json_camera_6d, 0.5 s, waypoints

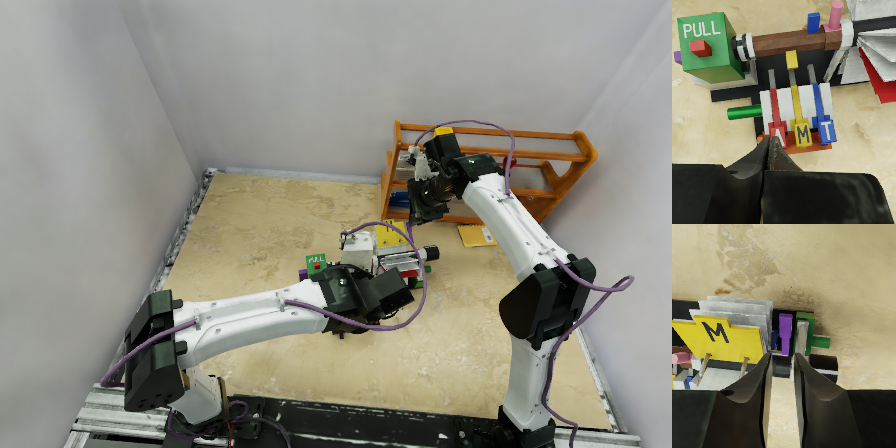R 198 -11 814, -21 20 96, 97 -11 24, 17. L 26 144 702, -3 -19 98, 100 0 3, 0. Camera 819, 2 -62 -79
{"right": {"position": [0.198, -0.011, 0.814], "rotation": [-0.151, -0.973, 0.174, 0.965, -0.107, 0.238], "gripper": 0.017}, "left": {"position": [0.026, 0.144, 0.702], "rotation": [0.008, -0.981, -0.193, 0.999, 0.001, 0.035], "gripper": 0.000}}

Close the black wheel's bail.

{"right": {"position": [0.197, -0.011, 0.812], "rotation": [-0.145, -0.976, 0.165, 0.967, -0.105, 0.232], "gripper": 0.018}, "left": {"position": [0.030, 0.152, 0.705], "rotation": [0.012, -0.986, -0.166, 1.000, 0.011, 0.009], "gripper": 0.000}}
